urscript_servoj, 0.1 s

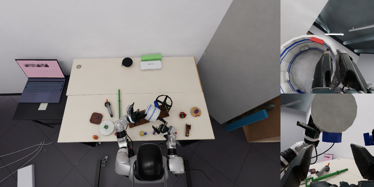R joints -4 -3 -1 -5 39 -17 63, 257 -60 185, 44 65 62, 85 -52 -6, 69. L joints -44 6 22 -2 -69 67 -49, 276 10 309, 5 -78 62, -81 33 48, 12. Camera 20 39 1116, 44 0 -90, -2 -100 -1
servoj([-0.0759, -0.0547, -0.0206, -0.0864, 0.6737, -0.2888, 1.1065]) # right
rq_move(41) # right
servoj([-0.7709, 0.1021, 0.3766, -0.0264, -1.2059, 1.1637, -0.8593]) # left
rq_move(217) # left

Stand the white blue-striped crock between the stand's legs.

servoj([-0.0369, -0.1400, -0.0990, -0.1422, 0.6917, -0.2769, 1.0955]) # right
rq_move(37) # right
servoj([-0.8970, 0.1243, 0.3927, -0.0619, -1.2166, 1.2369, -0.6420]) # left
rq_move(255) # left
